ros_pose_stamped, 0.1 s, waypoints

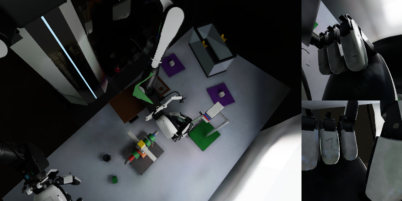R 410 -292 74, 35 69 -63, -89 45 0, 43, tips 39 102 69, 40 34 75, 23 74 8, 39 72 -5, 53 72 -17. L 500 202 79, 40 53 -75, 87 -48 12, 1, tips 32 -86 67, 31 -58 69, 19 -74 9, 32 -73 -5, 47 -73 -20. Camera 541 -50 857, -27 23 -93, 65 76 0
right_pose: {position: {x: 0.4105, y: -0.2918, z: 0.0740}, orientation: {x: -0.475, y: 0.769, z: 0.225, w: 0.364}}
right_gripper: {position: 0.0435}
right_thumb: {thumb_x: 0.0389, thumb_y: 0.1018, thumb_z: 0.0687}
right_index: {index_x: 0.0398, index_y: 0.0340, index_z: 0.0747}
right_middle: {middle_x: 0.0234, middle_y: 0.0738, middle_z: 0.0082}
right_ring: {ring_x: 0.0386, ring_y: 0.0718, ring_z: -0.0049}
right_little: {little_x: 0.0528, little_y: 0.0724, little_z: -0.0167}
left_pose: {position: {x: 0.5001, y: 0.2020, z: 0.0790}, orientation: {x: -0.795, y: -0.492, z: -0.329, w: 0.130}}
left_gripper: {position: 0.0009}
left_thumb: {thumb_x: 0.0318, thumb_y: -0.0860, thumb_z: 0.0668}
left_index: {index_x: 0.0306, index_y: -0.0577, index_z: 0.0690}
left_middle: {middle_x: 0.0194, middle_y: -0.0738, middle_z: 0.0088}
left_ring: {ring_x: 0.0320, ring_y: -0.0728, ring_z: -0.0048}
left_little: {little_x: 0.0473, little_y: -0.0727, little_z: -0.0199}

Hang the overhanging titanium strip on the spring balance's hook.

right_pose: {position: {x: 0.4102, y: -0.2907, z: 0.0734}, orientation: {x: -0.477, y: 0.768, z: 0.226, w: 0.363}}
right_gripper: {position: 0.0478}
right_thumb: {thumb_x: 0.0390, thumb_y: 0.1013, thumb_z: 0.0686}
right_index: {index_x: 0.0398, index_y: 0.0350, index_z: 0.0745}
left_pose: {position: {x: 0.4988, y: 0.2030, z: 0.0697}, orientation: {x: -0.796, y: -0.491, z: -0.327, w: 0.134}}
left_gripper: {position: 0.0000}
left_thumb: {thumb_x: 0.0317, thumb_y: -0.0870, thumb_z: 0.0672}
left_index: {index_x: 0.0307, index_y: -0.0567, index_z: 0.0695}
